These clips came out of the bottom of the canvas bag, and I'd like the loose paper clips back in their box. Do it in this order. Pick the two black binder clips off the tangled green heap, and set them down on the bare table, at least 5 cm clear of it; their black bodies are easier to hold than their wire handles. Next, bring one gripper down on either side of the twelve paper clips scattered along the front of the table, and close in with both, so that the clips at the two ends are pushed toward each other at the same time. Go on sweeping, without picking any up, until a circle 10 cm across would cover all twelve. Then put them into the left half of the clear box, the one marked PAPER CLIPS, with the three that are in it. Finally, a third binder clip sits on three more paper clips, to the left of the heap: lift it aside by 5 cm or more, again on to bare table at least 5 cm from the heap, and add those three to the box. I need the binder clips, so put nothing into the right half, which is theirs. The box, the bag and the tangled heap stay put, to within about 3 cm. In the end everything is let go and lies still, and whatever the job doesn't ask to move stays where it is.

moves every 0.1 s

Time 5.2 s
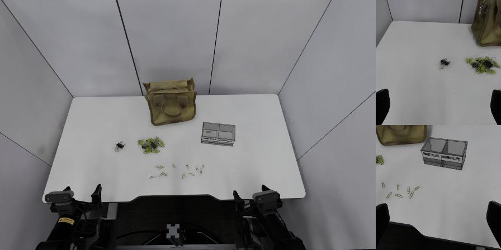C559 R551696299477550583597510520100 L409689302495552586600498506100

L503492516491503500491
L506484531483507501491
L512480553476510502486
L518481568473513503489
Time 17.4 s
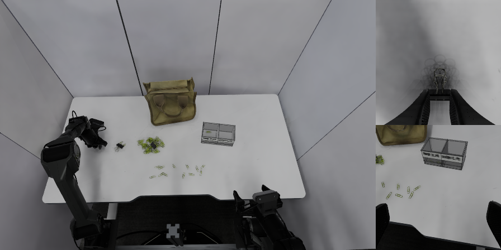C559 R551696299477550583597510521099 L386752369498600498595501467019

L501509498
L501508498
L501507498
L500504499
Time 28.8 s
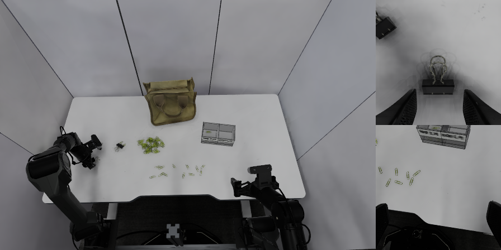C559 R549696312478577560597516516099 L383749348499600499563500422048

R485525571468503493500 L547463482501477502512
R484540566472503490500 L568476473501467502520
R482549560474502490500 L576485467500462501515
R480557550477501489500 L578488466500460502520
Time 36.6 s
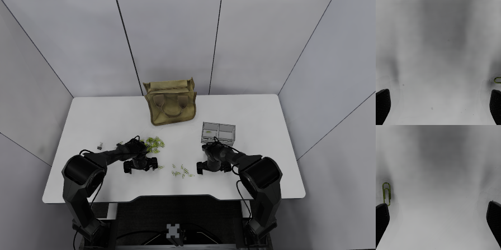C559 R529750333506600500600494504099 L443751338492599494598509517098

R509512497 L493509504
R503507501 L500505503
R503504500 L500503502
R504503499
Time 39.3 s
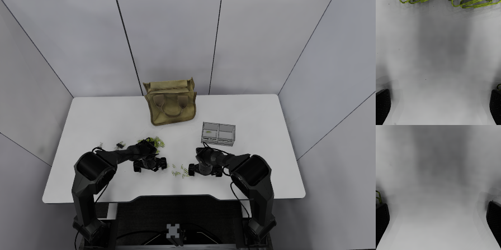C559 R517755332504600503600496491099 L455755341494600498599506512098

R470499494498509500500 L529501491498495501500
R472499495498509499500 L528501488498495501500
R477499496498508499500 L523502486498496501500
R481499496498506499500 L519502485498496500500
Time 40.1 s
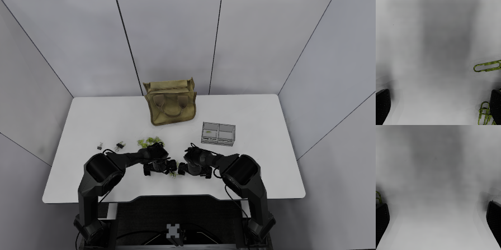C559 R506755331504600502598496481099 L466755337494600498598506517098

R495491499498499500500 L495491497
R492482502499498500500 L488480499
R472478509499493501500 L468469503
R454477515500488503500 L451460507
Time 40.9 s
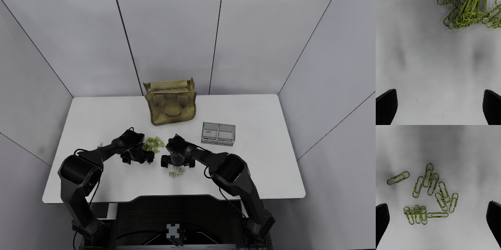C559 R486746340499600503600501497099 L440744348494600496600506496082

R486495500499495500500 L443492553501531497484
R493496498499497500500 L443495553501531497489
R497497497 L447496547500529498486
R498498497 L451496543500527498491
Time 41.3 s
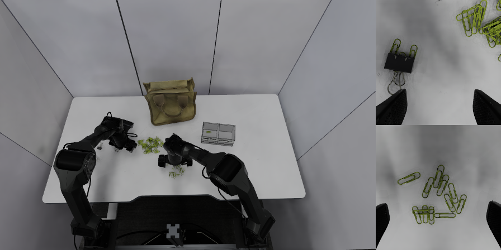C559 R484746340499600503600501499099 L421744364496600497593502464063

R498497497 L463496532500520498492
R498497497 L474496523500515498500
R498498498 L487496512500508499500
R498498499 L494496506501504499500
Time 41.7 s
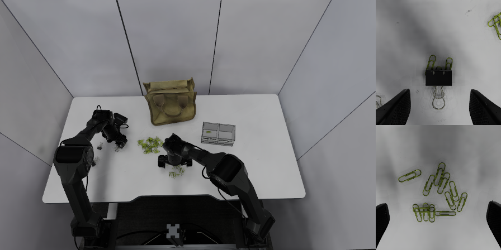C559 R484746340499600502600501500099 L413744371498600497587501450057

R499498500 L498496503
L499495502
L499495502
L499496503
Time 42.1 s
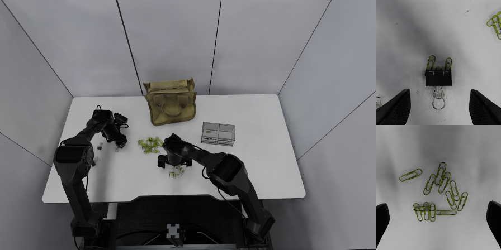C559 R484746339499600502600501500099 L413744371498600497586500449057

L499496502
L499496502
L499496502
L500497502
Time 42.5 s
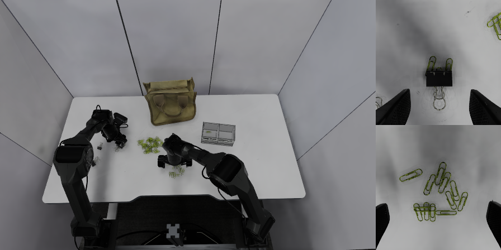C559 R484746339499600502600501500099 L413744371498600497586500449057

L500497501
L500498500
hold
hold
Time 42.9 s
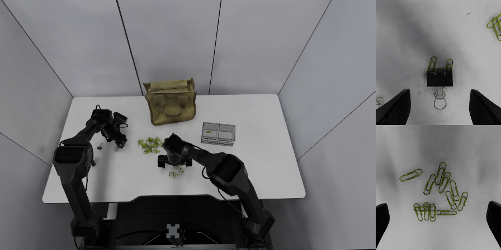C559 R484746339499600502600501500099 L413743372498600498586500449057

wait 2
R498501498500509500500
R497501497500517501500
R495502495500528502500
R493503494500535503500
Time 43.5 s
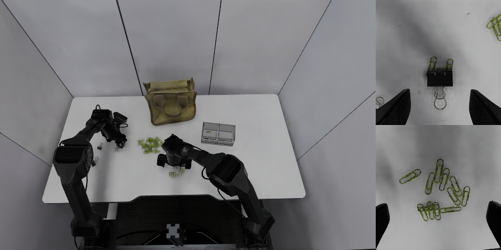C559 R483746338499600502598501481099 L413743372498600498586500449057

R493503493501538504500
R492503493501539504500
R493502494501537504500
R493502495502536504500
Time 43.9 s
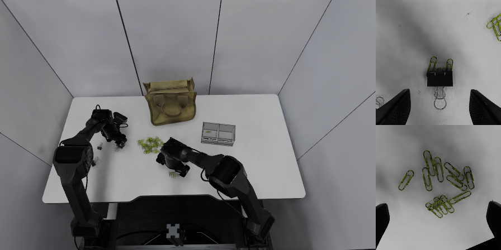C559 R480747336499600503582503443099 L413743372498600498586500449057

R495508497502526503500
R495514498501517503500
R497516500501508502500
R499518500501504501500
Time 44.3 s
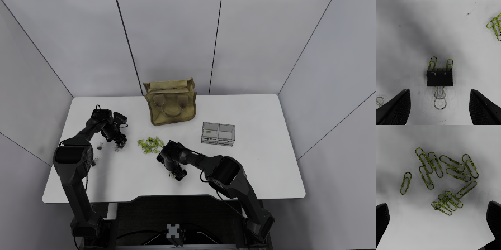C559 R478749336496600505570506429099 L413743372498600498586500449057

R500515499
R501511498
R501508499
R501506499
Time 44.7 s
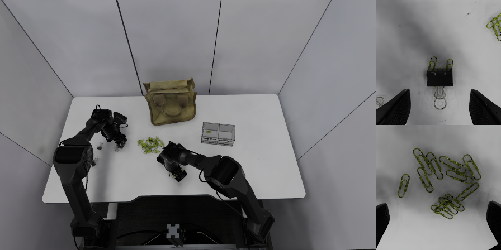C559 R478751336496600505569507428099 L413743372498600498586500449057

R501506499
R501506499
R501506499
R501504499
R501502500
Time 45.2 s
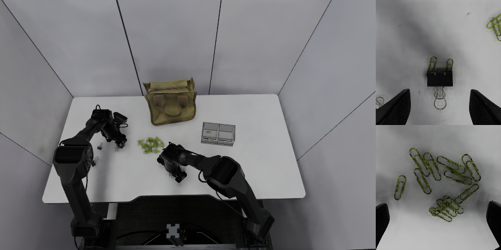C559 R478752335496600505568506427099 L413743372498600498586500449057

hold
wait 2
R502502502500502499500
R503503503500506499500
R503506502500505500500
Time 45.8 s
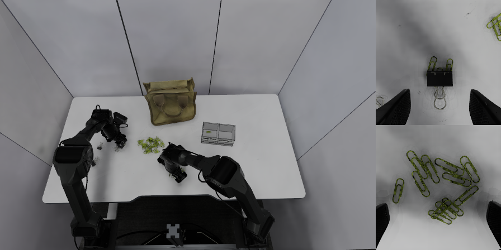C559 R479753336497600505566506425099 L413743372498600498586500449057

R502508502500503500500
R501506502
R500503501
R500501505
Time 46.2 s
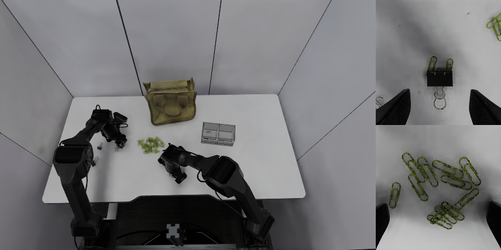C559 R479755335497600505565506425099 L413743372498600498586500449057

R500500510
R499499514500498500500
R499499518500497500500
R500499519500497500500
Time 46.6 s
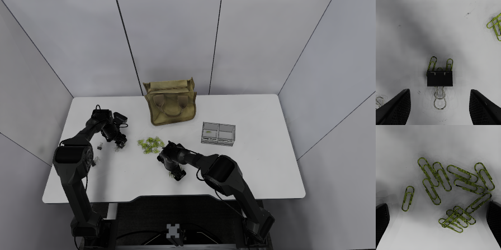C559 R477755339496600506567507426099 L413743372498600498586500449057

R501499518500497500500
R502500515
R502500513499498499500
R502500509
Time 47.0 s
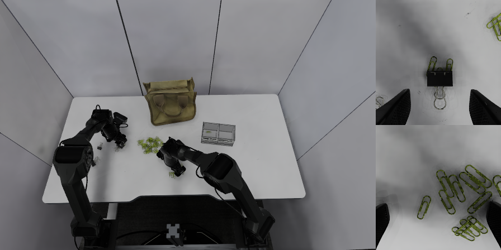C559 R477755344496600507569508428099 L413743372498600498586500449057

R503500505
R503500503
R503500502
R504492499499495499500
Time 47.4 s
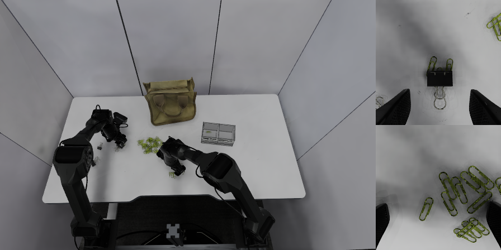C559 R477755344496600506570507428099 L413743372498600498586500449057

R504484495499491499500
R507481490499478499500
R509479487500467500500
R511481485500461500500
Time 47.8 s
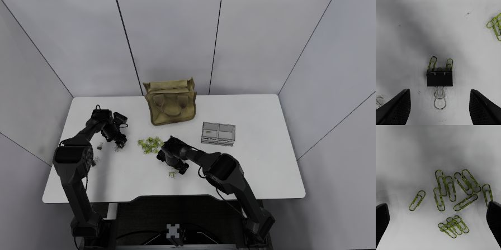C559 R480751341497600505586506449099 L413743372498600498586500449057

R512484485500459500500
R509492489500468501500
R506500492500476501500
R502505497500488502500
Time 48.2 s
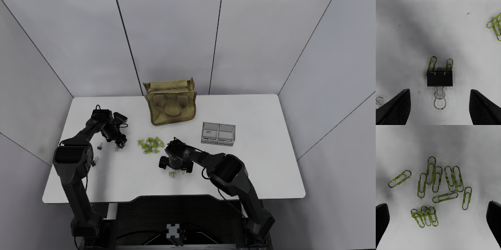C559 R484751337497600502598503482099 L413743372498600498586500449057

R499507500500495503500
R498504502501499503500
R498502501
hold
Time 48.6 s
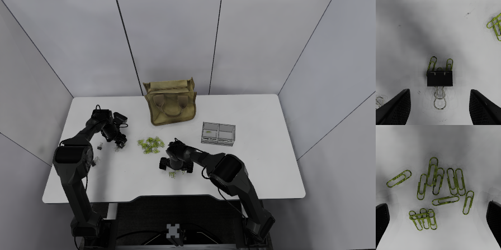C559 R484752337495600503599505485099 L413743372498600498586500449057

hold
hold
R496500511499501496500
R493501523498502490500
R495504521497502490500
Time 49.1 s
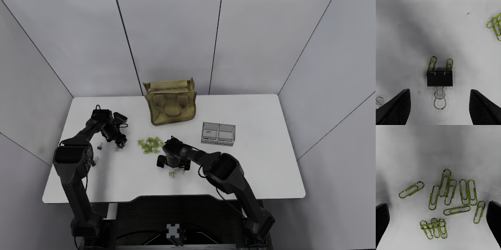C559 R481753341498600502599502485099 L413743372498600498586500449057

R501507513498502491500
R504505506499501495500
R504501503
R505497501
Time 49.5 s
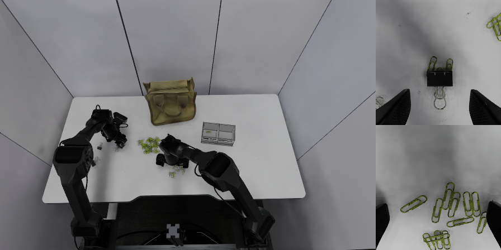C559 R481755343503600501599497484099 L413743372498600498586500449057

R508495499
R513496496
R517496493
R518497494
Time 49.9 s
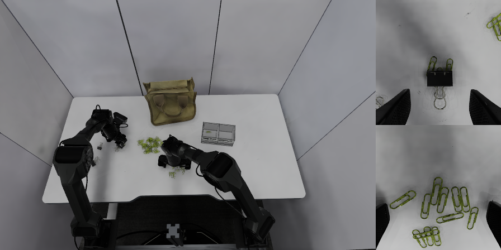C559 R484755341504600500599496484099 L413743372498600498586500449057

R518497495501499499500
R517497497
R515497498
R510497500
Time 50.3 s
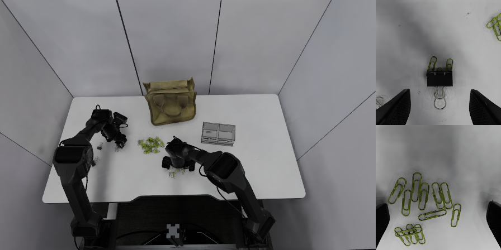C559 R488755339504600500599496484099 L413743372498600498586500449057

R506496501
R504496502
R504497502
R497485503501498501500
R491473504501497503500
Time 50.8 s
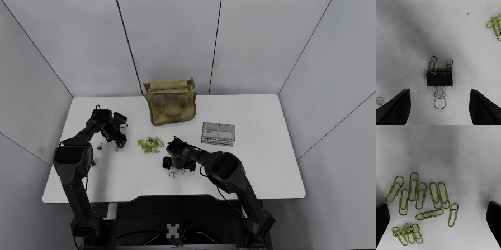C559 R489754339504600500599496485099 L413743372498600498586500449057

R486469505501496504500
R482469505501496505500
R486479502501498504500
R491487500
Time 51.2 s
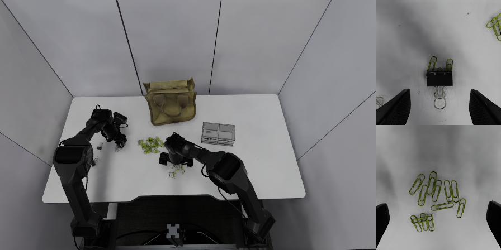C559 R485748342500600502599500488099 L413743372498600498586500449057

R495491499
R496492498
R496492498
R496492498
R496493499
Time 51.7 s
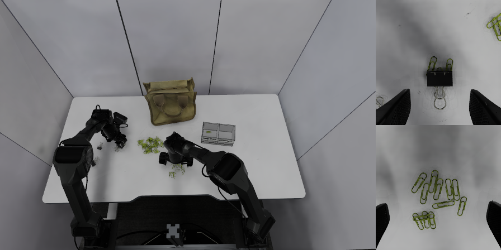C559 R485746342500600502599500488099 L413743372498600498586500449057

R497496499
R498498499
hold
hold
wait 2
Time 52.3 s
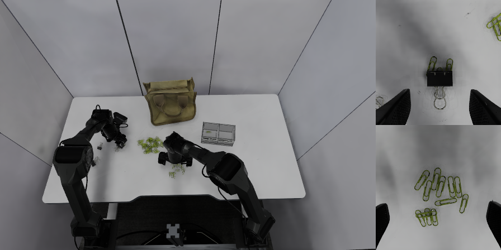C559 R484745341499600502599501488099 L413743372498600498586500449057

R502510504500501500483
R504521507500502500483
R504526508500503500492
R505530507
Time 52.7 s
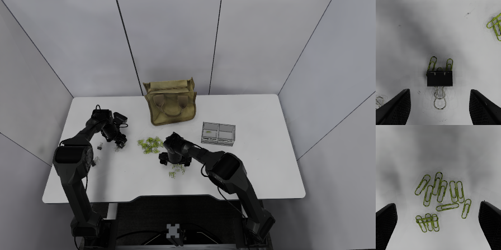C559 R484749342499600502599501487083 L413743372498600498586500449057

R505528505
R505524503
R504518502
R504514501
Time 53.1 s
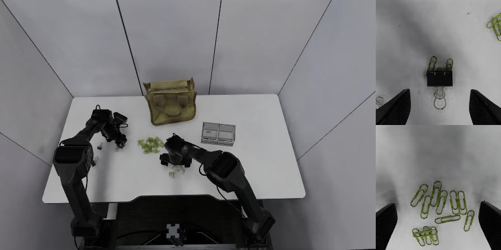C559 R484753343499600502599501487083 L413743372498600498586500449057

R504511501
R504510501
R504510501
R504510501
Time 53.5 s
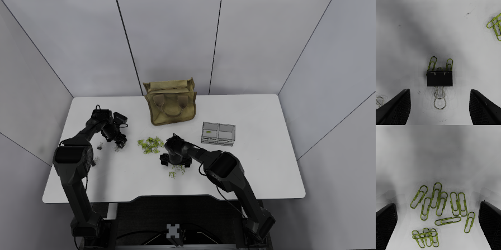C559 R484754343499600502599501486083 L413743372498600498586500449057

R504509501
R503505501
R501502501
hold
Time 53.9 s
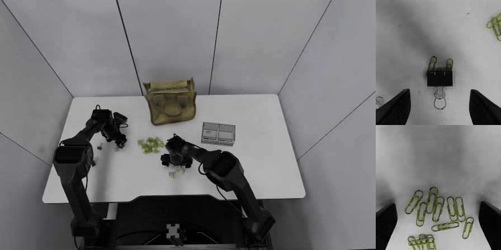C559 R485755343500600502599501486083 L413743372498600498586500449057

hold
R500500500500500500495
R500500500500500500495
R500500500500500500495
R500500500500500500495
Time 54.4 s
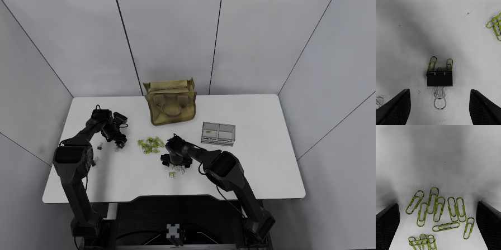C559 R485755343499600502599501486077 L413743372498600498586500449057

R501500499499500500495
R501500499499500500495
R501500500500500499495
R501500500500500499495
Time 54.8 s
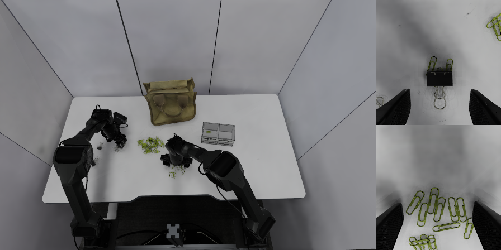C559 R485756343499600502599501485070 L413743372498600498586500449057

R500500499500500500495
R500500500500500500495
R500500500500500500495
R500500499500500500495
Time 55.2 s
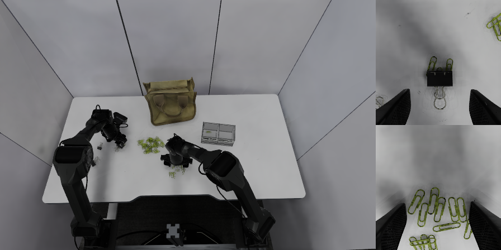C559 R485755343499600502599501485063 L413743372498600498586500449057

R500500500500500500495
R500500500500500500495
R500500500500500500495
R500500500500500500495
